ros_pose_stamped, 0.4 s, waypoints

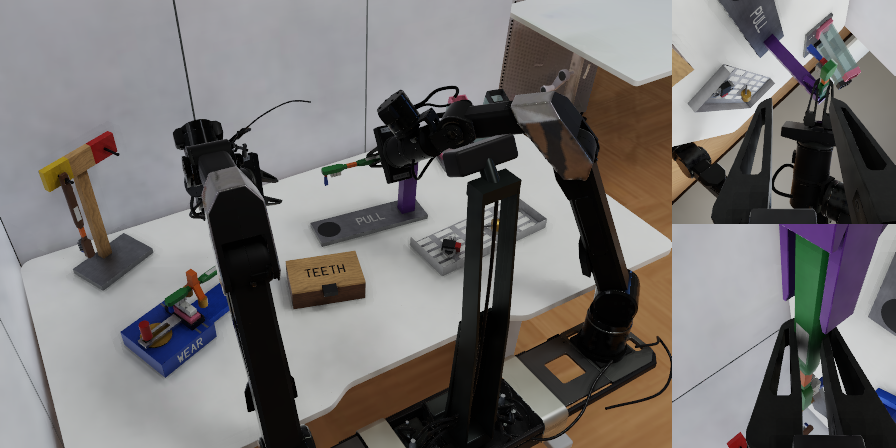R 429 -74 160, 77 12 -63, -64 8 -76, 15. L 401 151 187, 30 -75 -59, 73 -23 65, 35. Camera -504 504 922, 68 -36 -65, -48 -88 -1
right_pose: {position: {x: 0.4286, y: -0.0741, z: 0.1601}, orientation: {x: -0.633, y: 0.644, z: -0.249, w: 0.351}}
right_gripper: {position: 0.0150}
left_pose: {position: {x: 0.4011, y: 0.1506, z: 0.1874}, orientation: {x: 0.782, y: 0.432, z: -0.057, w: 0.447}}
left_gripper: {position: 0.0353}

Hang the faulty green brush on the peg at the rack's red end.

right_pose: {position: {x: 0.4343, y: -0.0223, z: 0.1604}, orientation: {x: -0.630, y: 0.645, z: -0.241, w: 0.359}}
right_gripper: {position: 0.0106}
left_pose: {position: {x: 0.4010, y: 0.1506, z: 0.1875}, orientation: {x: 0.781, y: 0.432, z: -0.057, w: 0.447}}
left_gripper: {position: 0.0365}
